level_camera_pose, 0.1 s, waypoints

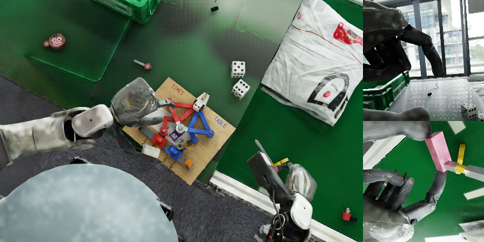R 265 1091 149, -26 95 18, 67 4 74, 36, tips 93 96 104, 39 146 135, 15 103 70, -4 109 76, -20 104 68. L -43 927 283, 61 75 26, -63 65 -42, 37, tips 96 -103 97, 41 -149 134, 15 -102 70, -3 -112 70, -17 -107 70. Camera 1157, 0 96 27, 100 0 0
R566773287474595518567504574036t500500500i500500500m500500500r500500500l500500500 L489732321561575526437565458037t500500500i500500500m500500500r500500500l500500500

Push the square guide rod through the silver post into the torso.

R563771290469593521567505574000 L493731319564572527440569459034
